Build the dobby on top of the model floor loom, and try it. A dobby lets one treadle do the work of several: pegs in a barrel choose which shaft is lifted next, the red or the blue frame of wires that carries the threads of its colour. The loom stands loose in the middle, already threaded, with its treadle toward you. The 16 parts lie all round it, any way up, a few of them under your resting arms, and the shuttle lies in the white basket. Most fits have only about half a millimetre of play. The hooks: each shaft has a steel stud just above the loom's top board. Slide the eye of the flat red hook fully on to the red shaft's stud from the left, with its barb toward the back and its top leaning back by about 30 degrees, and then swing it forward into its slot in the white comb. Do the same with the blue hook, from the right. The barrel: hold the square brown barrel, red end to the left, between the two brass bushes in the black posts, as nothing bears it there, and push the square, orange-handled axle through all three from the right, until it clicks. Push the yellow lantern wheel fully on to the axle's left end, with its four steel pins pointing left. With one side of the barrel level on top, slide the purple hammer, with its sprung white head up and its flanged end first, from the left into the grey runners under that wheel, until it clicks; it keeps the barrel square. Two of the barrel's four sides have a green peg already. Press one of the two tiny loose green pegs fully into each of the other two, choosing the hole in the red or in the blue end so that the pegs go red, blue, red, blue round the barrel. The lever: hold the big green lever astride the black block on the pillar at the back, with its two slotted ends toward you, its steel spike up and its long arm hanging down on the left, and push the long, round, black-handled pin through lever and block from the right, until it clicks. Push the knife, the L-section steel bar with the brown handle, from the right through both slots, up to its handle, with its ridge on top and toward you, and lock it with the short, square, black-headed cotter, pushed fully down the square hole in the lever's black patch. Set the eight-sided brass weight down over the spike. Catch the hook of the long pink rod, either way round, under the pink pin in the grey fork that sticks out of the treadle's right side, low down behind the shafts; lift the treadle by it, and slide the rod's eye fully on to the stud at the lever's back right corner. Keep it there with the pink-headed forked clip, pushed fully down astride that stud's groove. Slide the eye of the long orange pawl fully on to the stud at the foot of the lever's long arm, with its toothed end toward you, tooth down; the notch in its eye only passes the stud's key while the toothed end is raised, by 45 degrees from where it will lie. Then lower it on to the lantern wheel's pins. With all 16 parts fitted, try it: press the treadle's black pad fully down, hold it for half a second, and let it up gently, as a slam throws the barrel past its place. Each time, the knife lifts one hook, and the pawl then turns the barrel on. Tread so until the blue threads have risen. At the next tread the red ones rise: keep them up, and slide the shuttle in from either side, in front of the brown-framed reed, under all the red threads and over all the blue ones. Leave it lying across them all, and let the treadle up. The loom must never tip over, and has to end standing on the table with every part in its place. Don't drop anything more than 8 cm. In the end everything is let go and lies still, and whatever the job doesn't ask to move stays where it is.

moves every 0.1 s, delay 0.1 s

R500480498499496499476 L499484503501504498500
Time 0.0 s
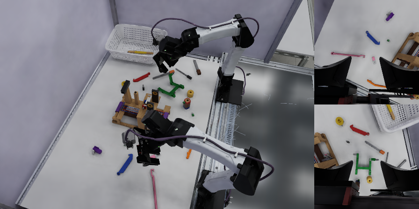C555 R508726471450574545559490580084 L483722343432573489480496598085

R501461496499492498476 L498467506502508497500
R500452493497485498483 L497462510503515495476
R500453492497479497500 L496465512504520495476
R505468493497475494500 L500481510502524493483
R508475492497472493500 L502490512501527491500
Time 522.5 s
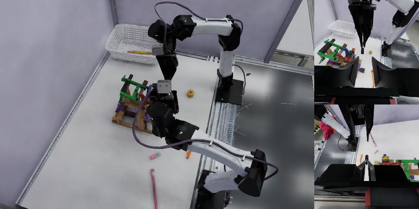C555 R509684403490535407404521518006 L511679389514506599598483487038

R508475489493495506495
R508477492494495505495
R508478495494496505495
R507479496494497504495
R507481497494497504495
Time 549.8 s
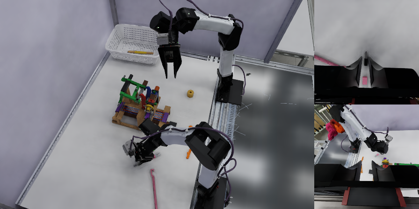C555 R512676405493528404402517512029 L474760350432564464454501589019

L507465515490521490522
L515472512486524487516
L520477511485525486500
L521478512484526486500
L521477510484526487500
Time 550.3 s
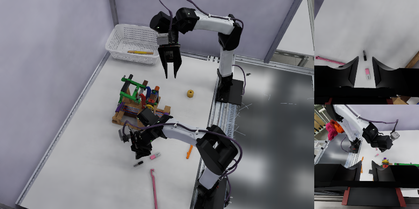C555 R512676405493528404402517512029 L474746355431567473475513596040

L521477508484525488500
L521478507485525488500
L521479505485525488500
L521481504485526488500
L520481503484526489500
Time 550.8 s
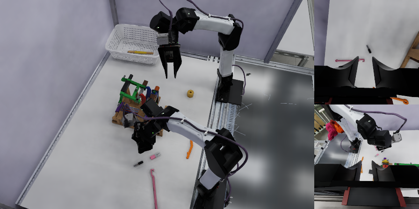C555 R512676405493528404402517512029 L480736357433572480505530595040

L520482503484526490500
L518483503484526490500
L518484502485526490500
L516485501485526490500
L516486500485526491500
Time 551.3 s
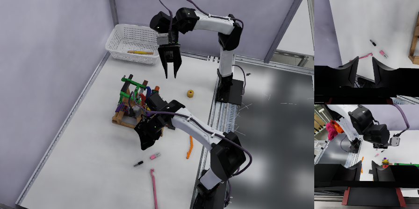C555 R512676405493528404402517512029 L485728357437576486535544583040

L515487501485526491500
L514488501485526491500
L513490501485527491500
L512491501486527491500
L511492501486527491500
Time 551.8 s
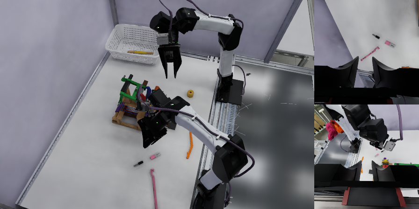C555 R512676405493528404402517512029 L489723355441580489560552561040

L509492502486527492500
L508494503486527492500
L508497503486527492500
L506499503487527491500
L505500503487526491500
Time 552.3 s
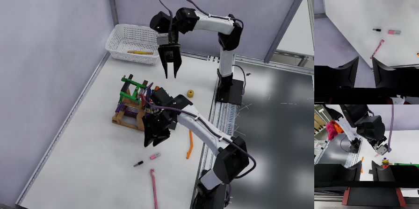C555 R512676405493528404402517512029 L491720353446584491579553531040

L503501505487526491500
L502502505487526491500
L500506505487527491500
L499510506487527491500
L498514507487527490500
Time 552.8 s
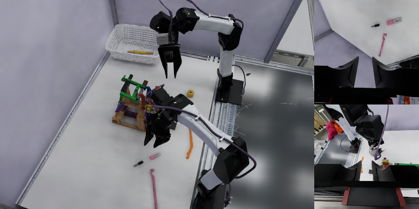C555 R512676405493528404402517512029 L491719353452587493588548499040

L497518507487527489500
L496523506486526488500
L495529505485526488500
L494535505485526487500
L494539506486527487500
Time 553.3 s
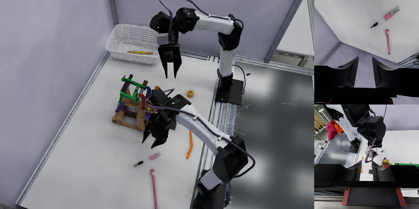C555 R512676405493528404402517512029 L489721354458590495586539467040

L491542507487527487500
L490545508488527487500
L490550507489527486500
L490553507490527486500
L492556505492526485500
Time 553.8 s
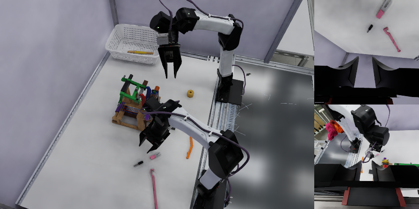C555 R512676405493528404402517512029 L485733354468594491576521438040

L493554505493525486500
L495548504495521488500
L498543504497518490500
L500538503498515491500
L502535502498512492500
